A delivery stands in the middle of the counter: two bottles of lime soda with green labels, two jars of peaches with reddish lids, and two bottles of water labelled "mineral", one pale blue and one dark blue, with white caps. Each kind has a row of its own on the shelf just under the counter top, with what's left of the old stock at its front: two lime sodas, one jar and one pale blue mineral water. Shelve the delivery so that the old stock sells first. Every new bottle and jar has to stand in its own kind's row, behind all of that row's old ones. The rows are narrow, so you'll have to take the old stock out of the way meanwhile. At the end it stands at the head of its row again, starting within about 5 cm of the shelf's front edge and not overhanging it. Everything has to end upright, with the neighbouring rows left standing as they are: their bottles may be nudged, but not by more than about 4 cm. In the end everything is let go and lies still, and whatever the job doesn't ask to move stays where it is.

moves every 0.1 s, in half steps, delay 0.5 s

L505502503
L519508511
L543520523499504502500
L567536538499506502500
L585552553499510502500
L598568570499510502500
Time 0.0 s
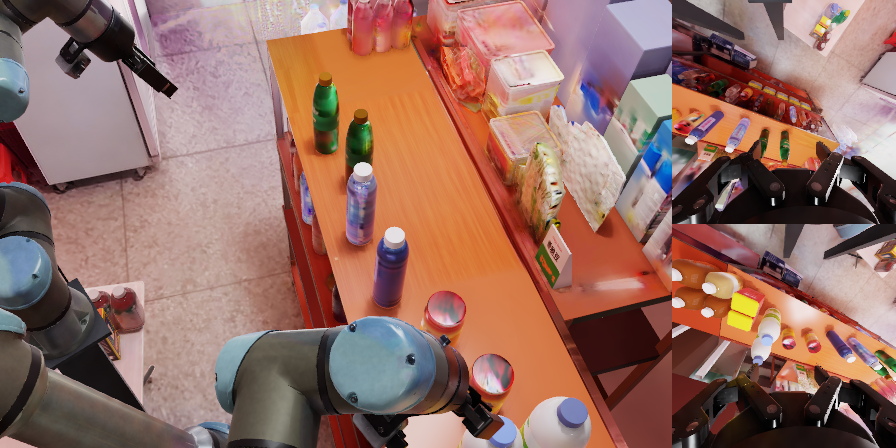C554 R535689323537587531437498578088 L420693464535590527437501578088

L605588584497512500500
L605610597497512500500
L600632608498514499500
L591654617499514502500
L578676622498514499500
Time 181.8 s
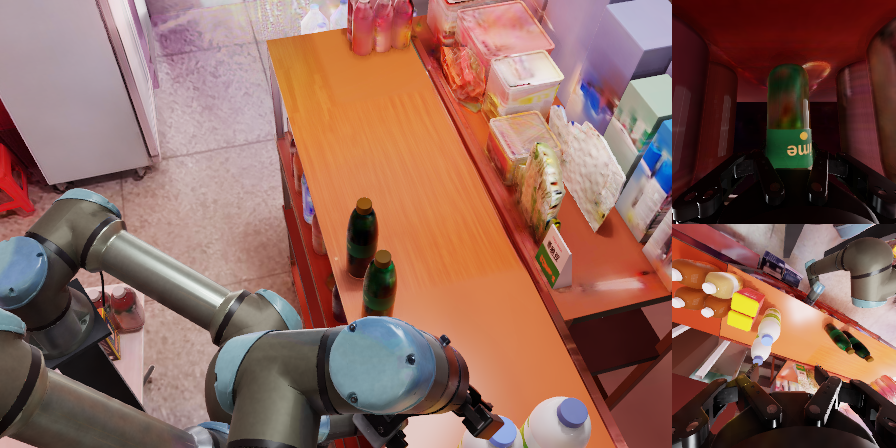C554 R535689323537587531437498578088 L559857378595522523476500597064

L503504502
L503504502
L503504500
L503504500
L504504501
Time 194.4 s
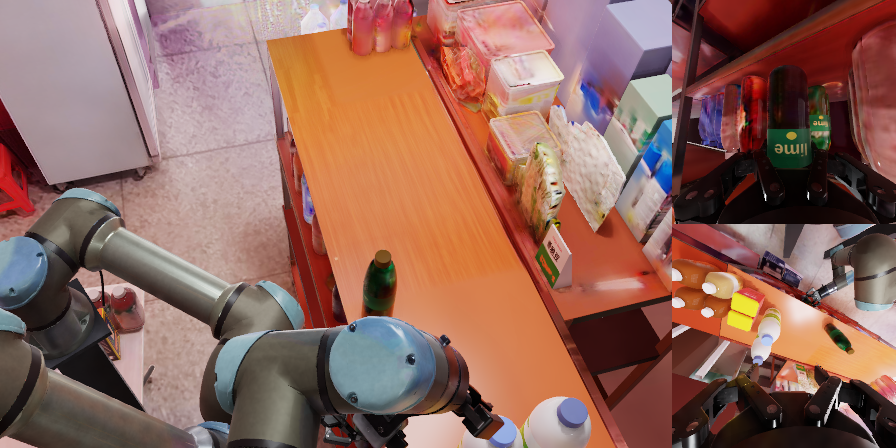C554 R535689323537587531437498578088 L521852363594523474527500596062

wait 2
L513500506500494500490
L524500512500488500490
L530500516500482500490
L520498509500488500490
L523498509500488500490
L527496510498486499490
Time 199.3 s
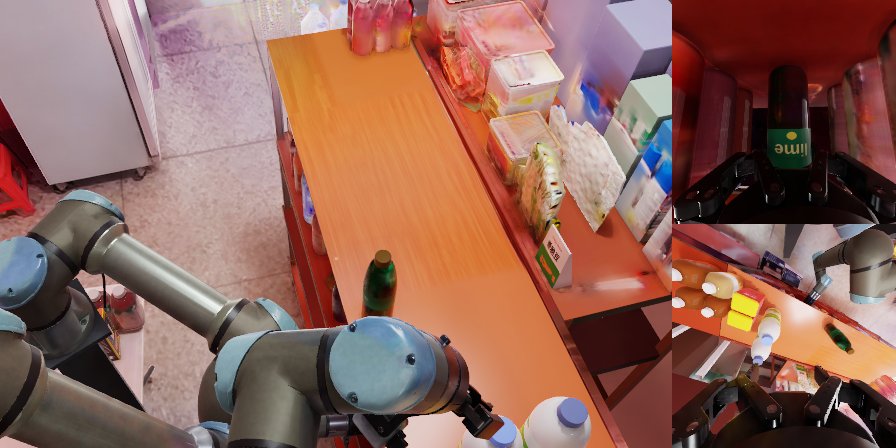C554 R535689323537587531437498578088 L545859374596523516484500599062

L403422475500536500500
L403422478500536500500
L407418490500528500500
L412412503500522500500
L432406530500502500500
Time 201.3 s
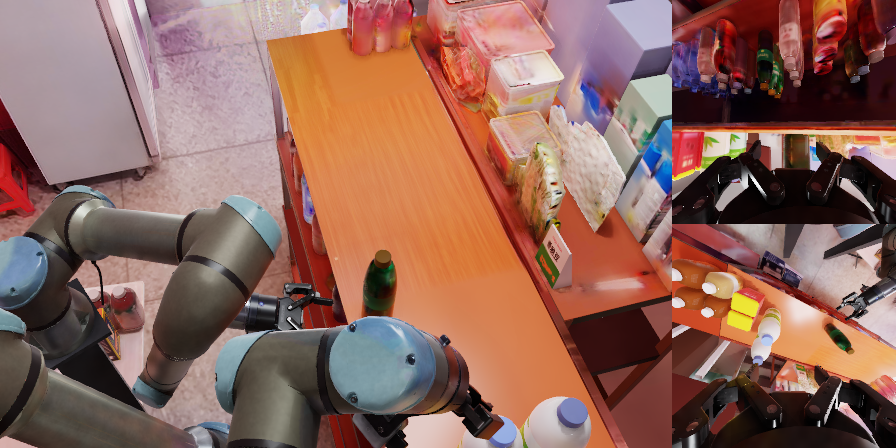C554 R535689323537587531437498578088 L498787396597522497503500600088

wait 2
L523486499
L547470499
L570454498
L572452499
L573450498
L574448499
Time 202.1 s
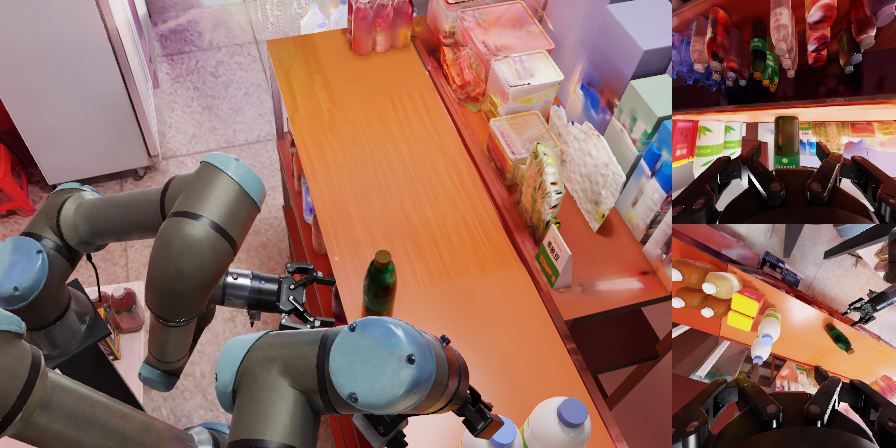C554 R535689323537587531437498578088 L499779400597522497503500600088

L566454498
L557460499
L533476499
L514488500
hold
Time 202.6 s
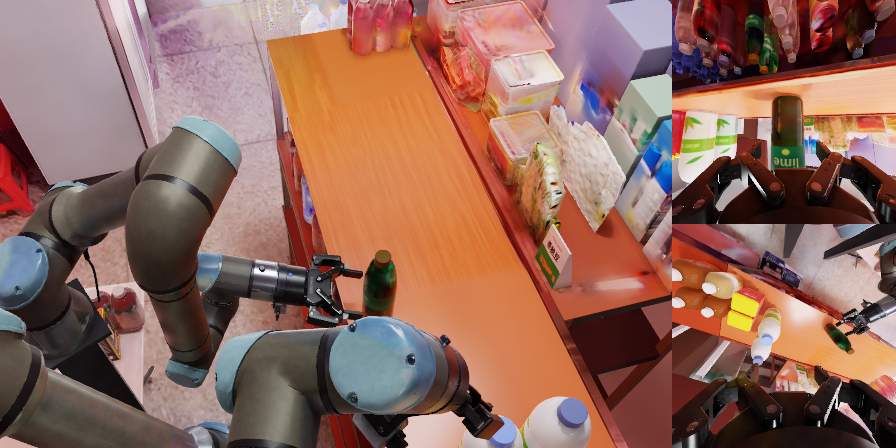C554 R535689323537587531437498578088 L514770400597523497503500600088

hold
hold
hold
L502498501500500500460
L502498501500500500460
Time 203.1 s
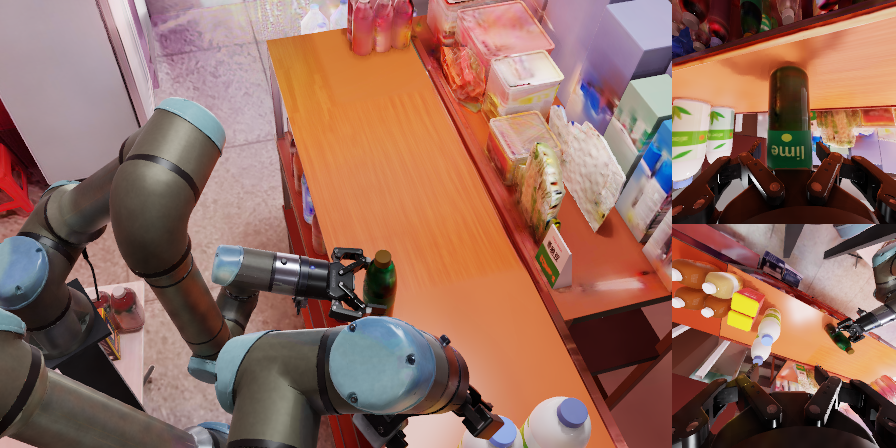C554 R535689323537587531437498578088 L523765399597523497503500600088

L500498500500500500460
L500496500500500500460
L500476500500500500460
L498452499500500500460
L483438500500504500460
L468440500500510500490
L460454501500514500490
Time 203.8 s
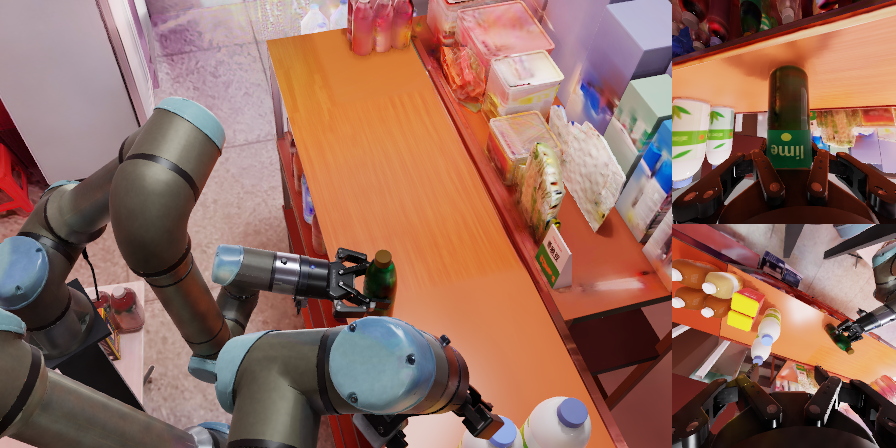C554 R535689323537587531437498578088 L523765400597523497503500600064

L460464501500514500490
L476482500500508500490
L490492500
hold
hold
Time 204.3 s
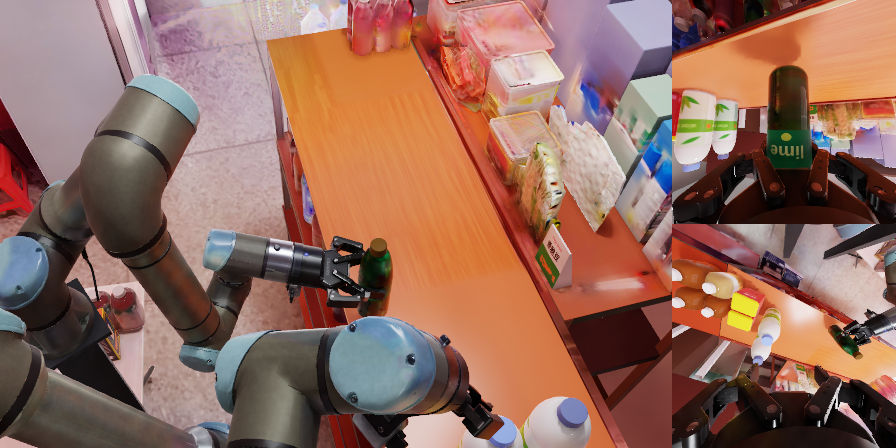C554 R535689323537587531437498578088 L520754400597523494507500600064

L479516475500510500490
L425544419500532500490
L370564373500554500490
L371552384500552500490
L427524441500528500490
L479506485500508500490
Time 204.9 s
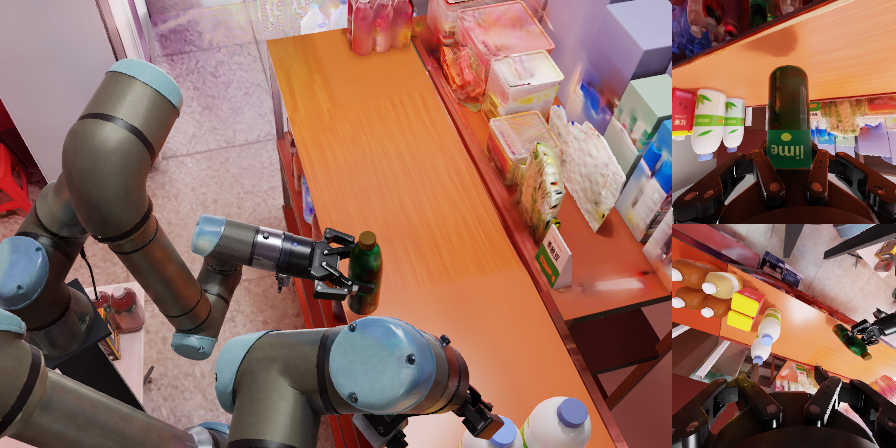C554 R535689323537587531437498578088 L515751399597523489512500599064

hold
hold
hold
hold
L503512495
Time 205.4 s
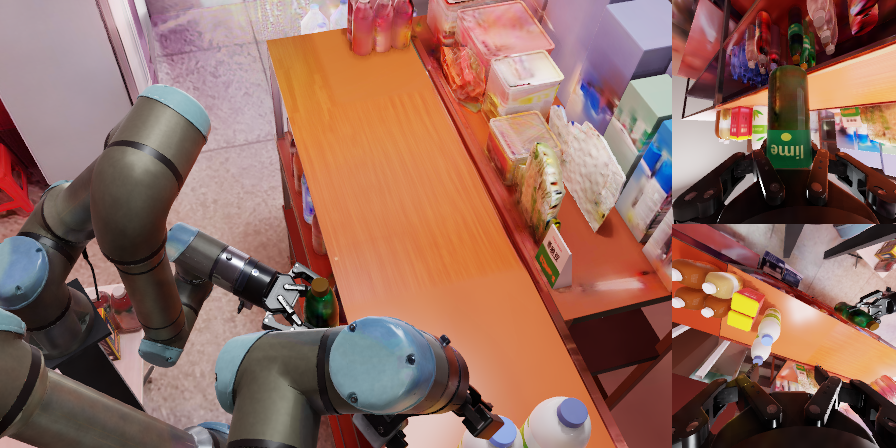C554 R535689323537587531437498578088 L495760381589523462539500592064

L513542482
L520584465
L521626453
L511656447
L495674448
L476676454
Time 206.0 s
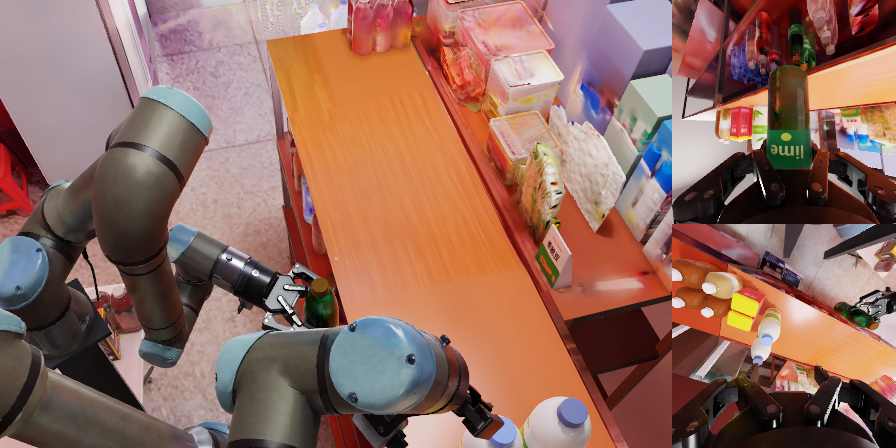C554 R535689323537587531437498578088 L495761380589522461540500592064

L463660469
L460628481
L470582491
L485536497
L497508498
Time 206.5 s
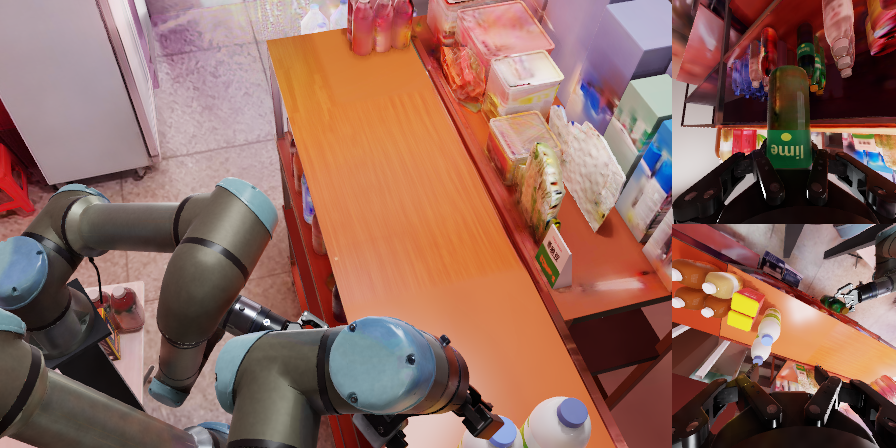C554 R535689323537587531437498578088 L498792370590522461540500592064

hold
hold
hold
hold
L510510500
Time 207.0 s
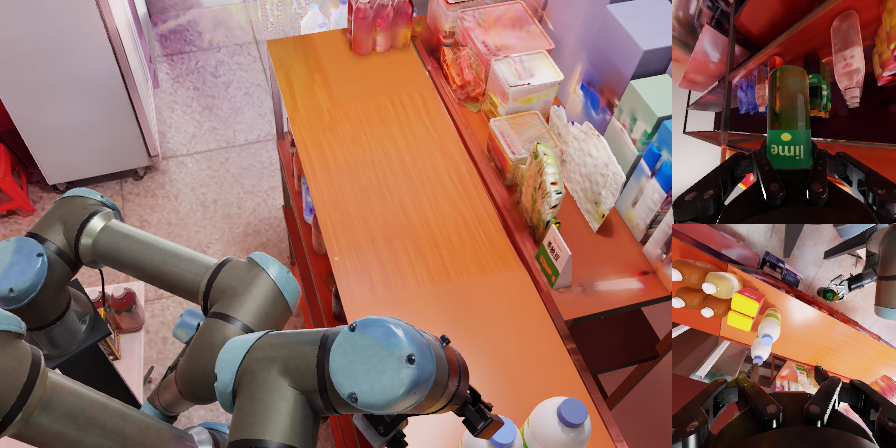C554 R535689323537587531437498578088 L491814366589523461540500592064

L533540499500496500490
L564580496500490500490
L589614495502482501490
L603630493500478503490
L606634492499476502490
L602628494500478500490
L588612497500480500490
L568586497500484500490
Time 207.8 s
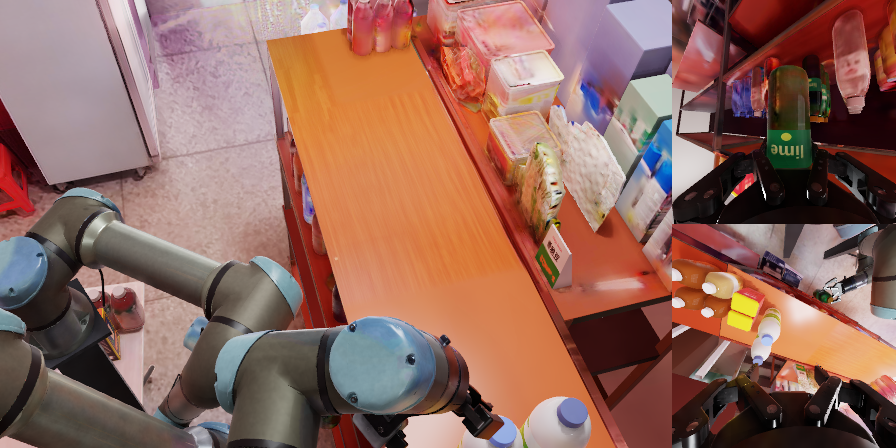C554 R535689323537587531437498578088 L499823366591522465536500593064

L541554497500488500490
L518526498
L504508501
hold
hold
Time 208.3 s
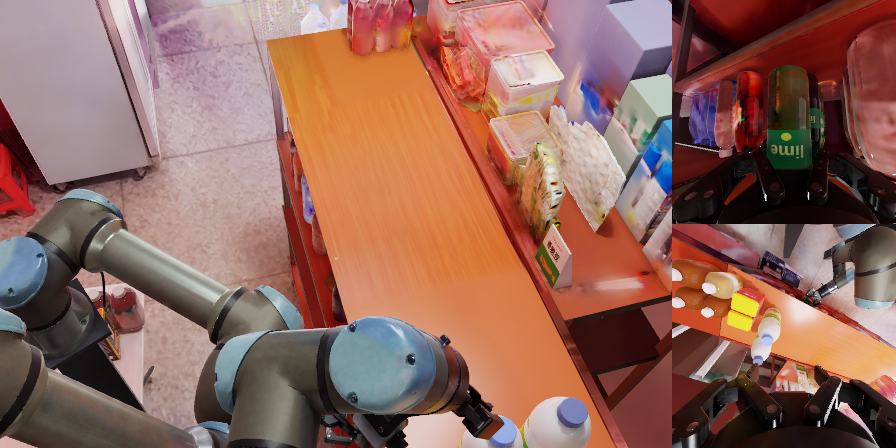C554 R535689323537587531437498578088 L522851364595523481519500598064

hold
L504502505
L506504509500496500490
L509504511
L509504511500494500490
L509502509
L506504509500496500490
L506504509
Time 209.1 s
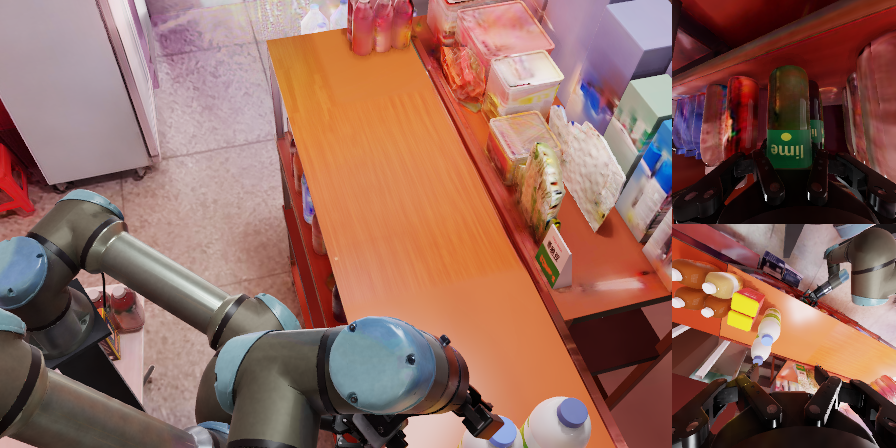C554 R535689323537587531437498578088 L526856364596523485515500599063

L505504506500496500490
L505502506
L502502504
L502502501
L500504503
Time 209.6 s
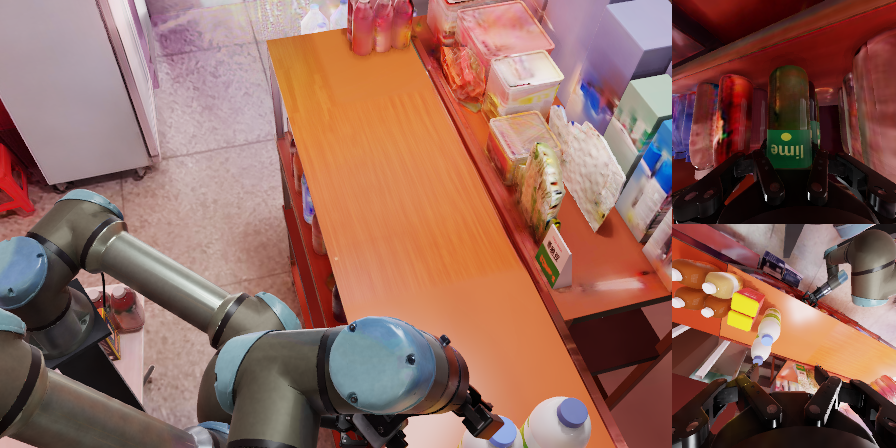C554 R535689323537587531437498578088 L528856366597523488512500599063

L500506503
L500506503500498500490
L502506501
L502506501
L502506501
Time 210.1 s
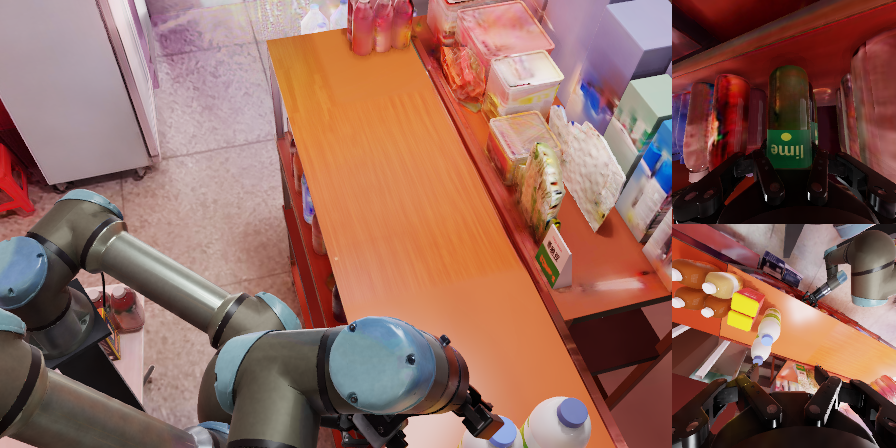C554 R535689323537587531437498578088 L528857367597523489511500599063

L502506501
L502506501
L502506501
L500506503
L500506503
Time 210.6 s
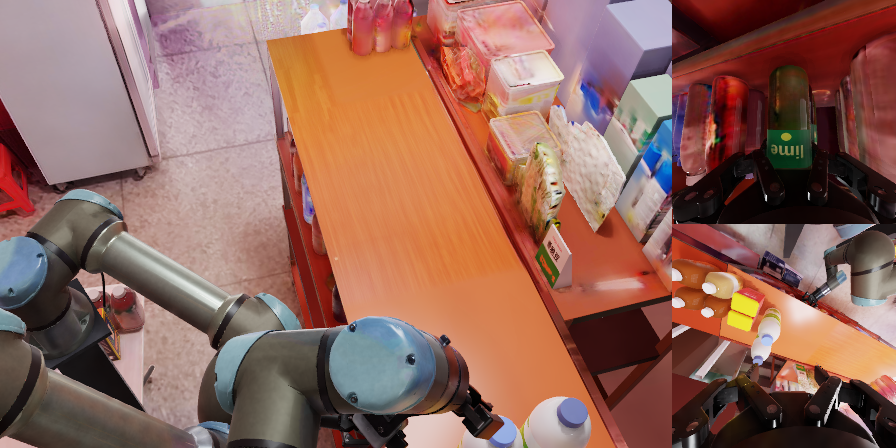C554 R535689323537587531437498578088 L529858368597523490510500599063

hold
hold
hold
hold
L500500500500498500524
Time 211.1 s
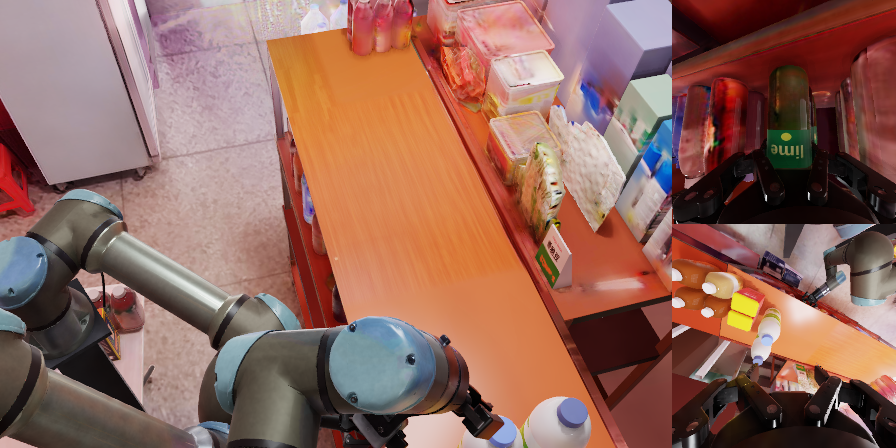C554 R535689323537587531437498578088 L529859368597523490510500599063

L500500500500498500524
L466478503500498500524
L433456504500500500518
L402434506500500500507
L399428507
L394424508
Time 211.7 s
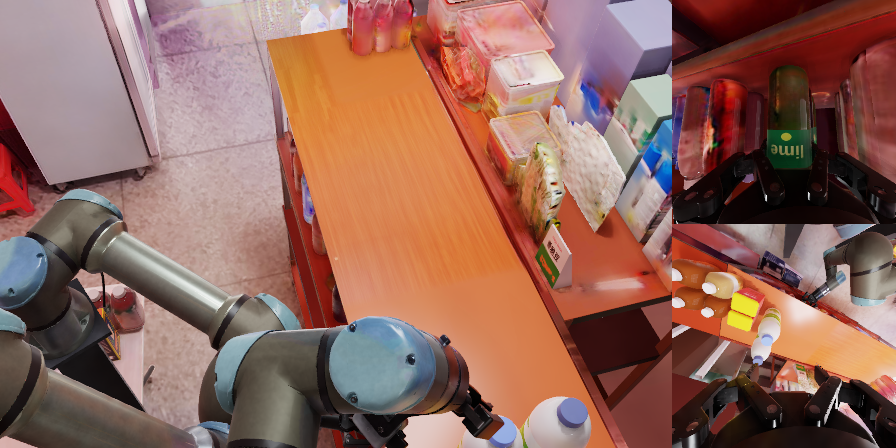C554 R535689323537587531437498578088 L529859368597523491510500600066

L433450504
L473478500
hold
hold
hold
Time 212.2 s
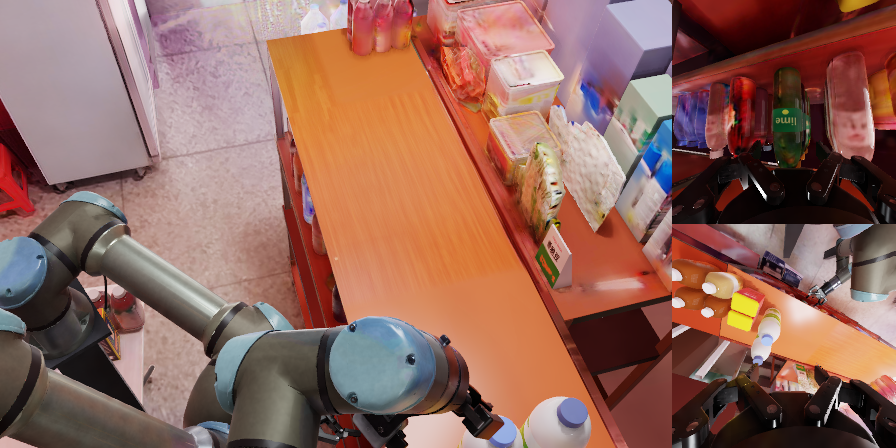C554 R535689323537587531437498578088 L512848370597523491509500600088

hold
hold
hold
hold
hold
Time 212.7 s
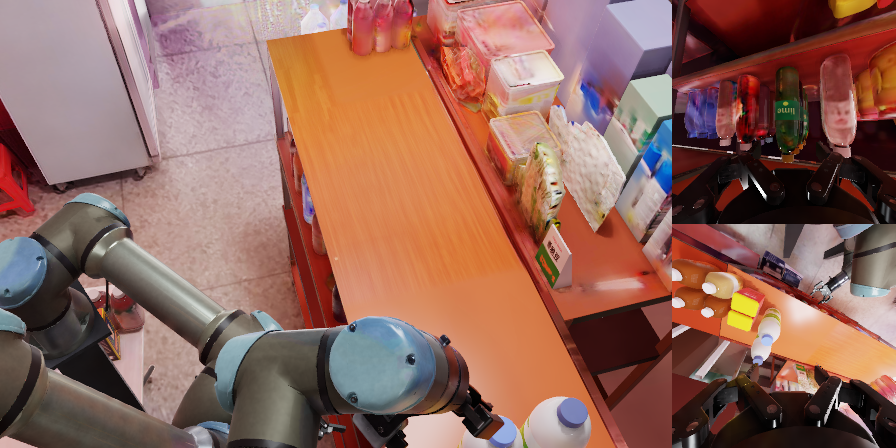C554 R535689323537587531437498578088 L506844370597523491509500600088

hold
hold
hold
hold
hold
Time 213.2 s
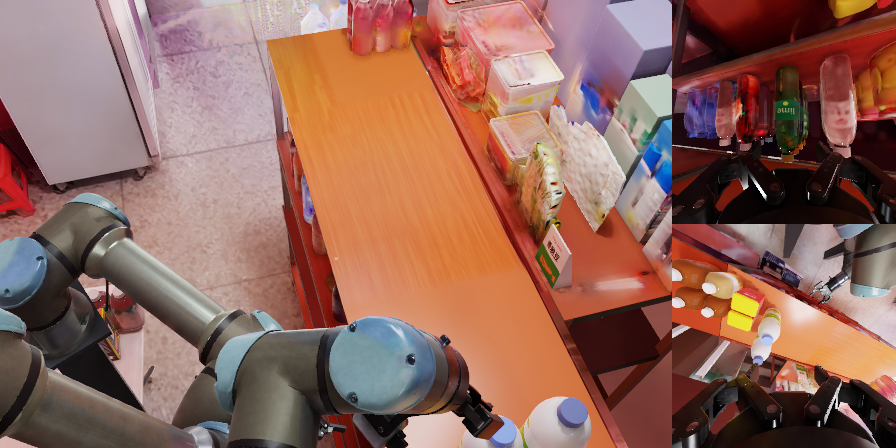C554 R535689323537587531437498578088 L506844370597523491509500600088

hold
hold
hold
hold
hold
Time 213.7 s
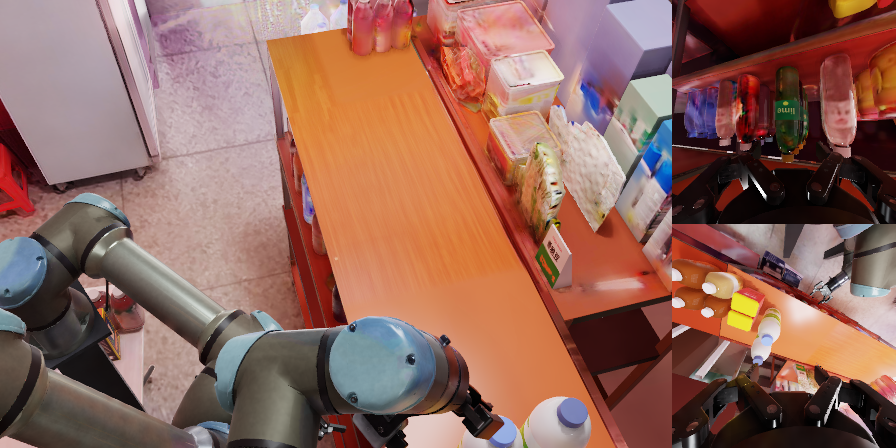C554 R535689323537587531437498578088 L506844370597522491509500600088

done
